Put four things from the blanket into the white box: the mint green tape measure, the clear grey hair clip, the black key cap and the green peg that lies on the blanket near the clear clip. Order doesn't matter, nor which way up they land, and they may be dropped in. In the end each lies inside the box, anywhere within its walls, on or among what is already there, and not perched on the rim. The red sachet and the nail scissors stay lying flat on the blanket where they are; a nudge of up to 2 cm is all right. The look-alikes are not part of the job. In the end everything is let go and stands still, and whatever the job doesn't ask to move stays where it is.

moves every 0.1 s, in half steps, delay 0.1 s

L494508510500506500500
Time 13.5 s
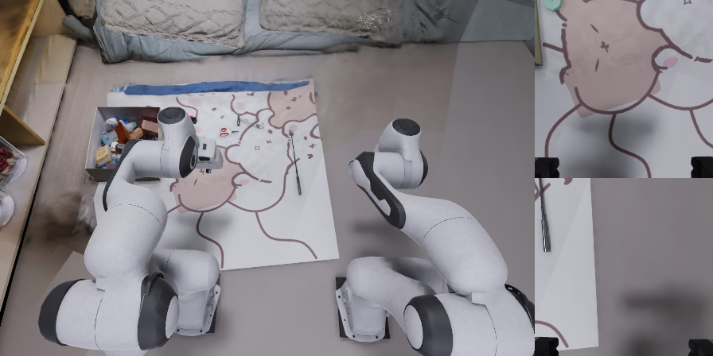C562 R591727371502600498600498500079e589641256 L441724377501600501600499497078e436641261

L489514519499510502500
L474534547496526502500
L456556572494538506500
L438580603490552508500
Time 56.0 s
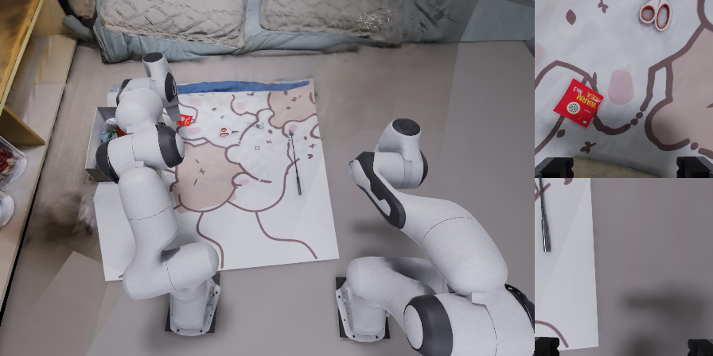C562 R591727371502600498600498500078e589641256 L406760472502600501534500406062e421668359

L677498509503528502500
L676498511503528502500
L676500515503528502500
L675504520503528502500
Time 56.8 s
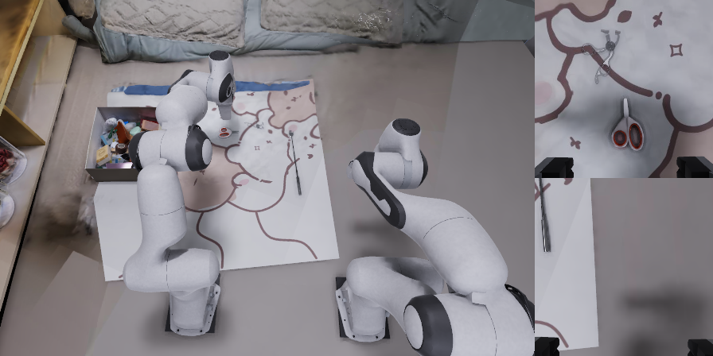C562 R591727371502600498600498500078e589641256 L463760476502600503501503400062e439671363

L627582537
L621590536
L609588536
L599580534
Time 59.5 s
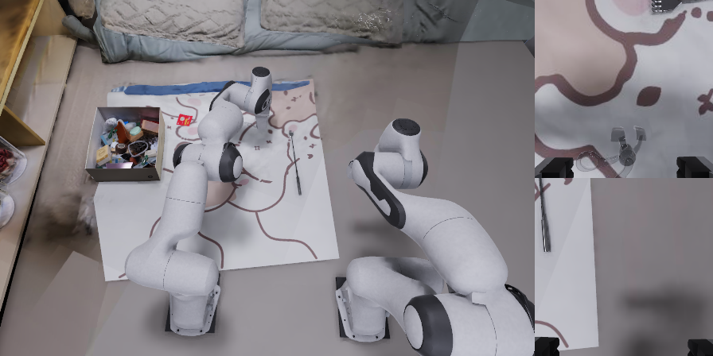C562 R591727371502600498600498500078e589641256 L496786484501600503501503400062e456703373

L509548520507498497500
L508534517505498499500
L508524514505498499500
L505518510
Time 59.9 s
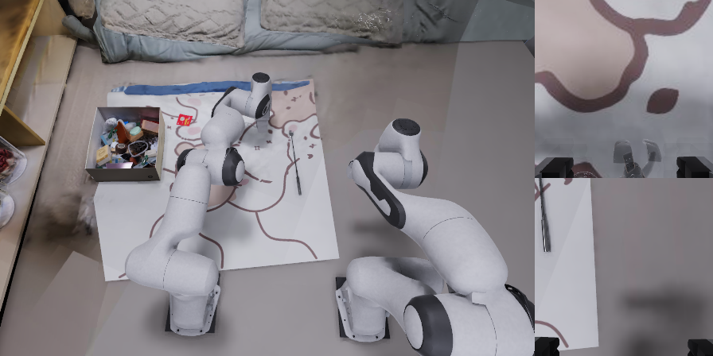C562 R591727371502600498600498500078e589641256 L497793485502600504502504400062e457710373

L504514505
L502514501
L499514497502500501500
L499516495
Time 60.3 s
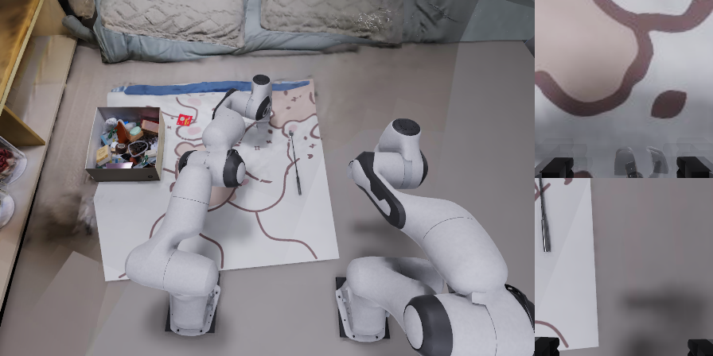C562 R591727371502600498600498500078e589641256 L497795485502600505503505400062e458713373

L499518490499500502500
L499518490
L498518487497500501500
L497518486
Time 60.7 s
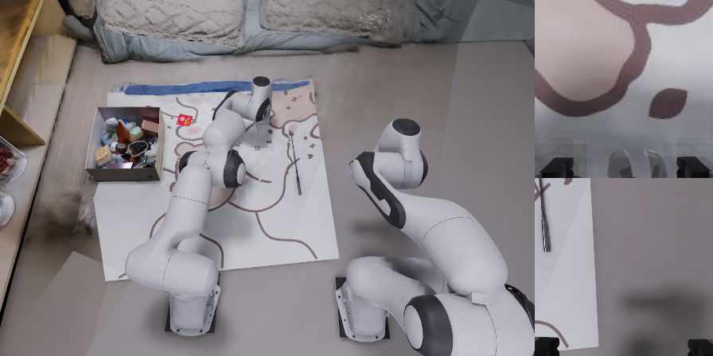C562 R591727371502600498600498500078e589641256 L497798485501600504503504400062e458713373

L497512489
L498508492
L499504495
L499502495
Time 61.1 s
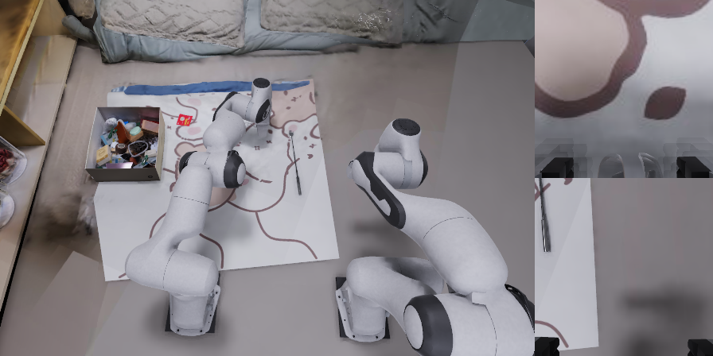C562 R591727371502600498600498500078e589641256 L496799484501600503503503400062e458714373

L499502495
L499502495
L499500495
L498498496
L498494496
L497490498
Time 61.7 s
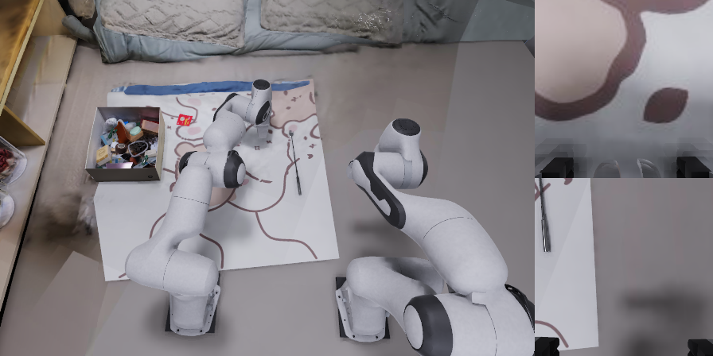C562 R591727371502600498600498500078e589641256 L497801483501600503503503400062e458714373

L497490498
L498492499
L498496499
hold
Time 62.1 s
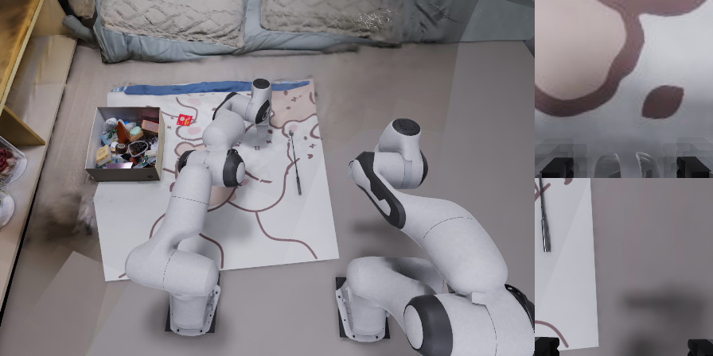C562 R591727371502600498600498500078e589641256 L496799483501600503503503400062e457712373

hold
L501504498
hold
hold
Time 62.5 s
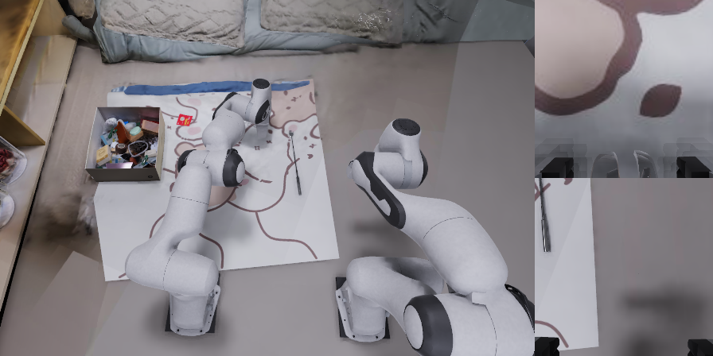C562 R591727371502600498600498500078e589641256 L496799483501600503503503400062e457711373

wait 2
L502500501500500500495
L502500501500500500495
L502500501500500500491
L502500501500500500491
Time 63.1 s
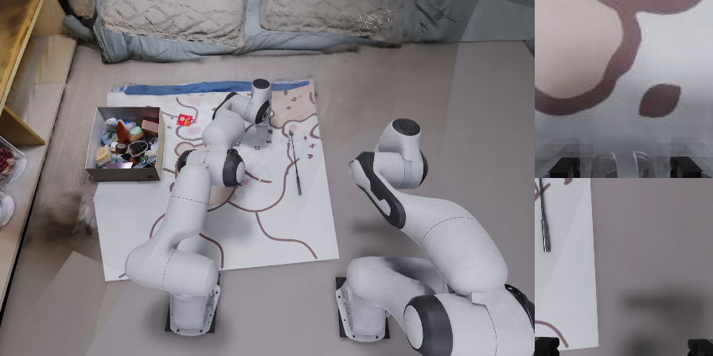C562 R591727371502600498600498500078e589641256 L496799483501600503503503400053e457711373

L502500501500500500491
L502500501500500500491
L502500501500500500491
L502500501500500500491
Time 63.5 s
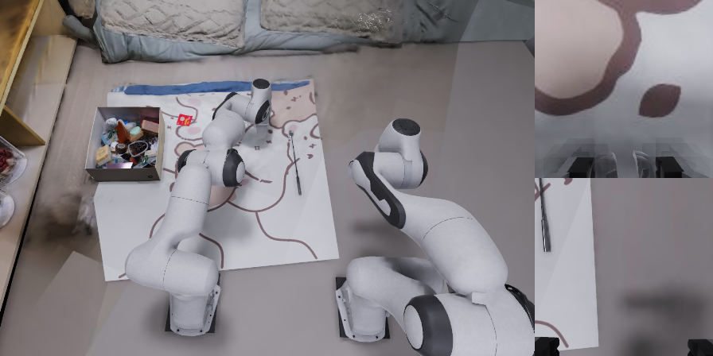C562 R591727371502600498600498500078e589641256 L496799483501600503503503400034e457711373

L502500501500500500491
L502500501500500500495
L502500501500500500495
L502494501500500500495
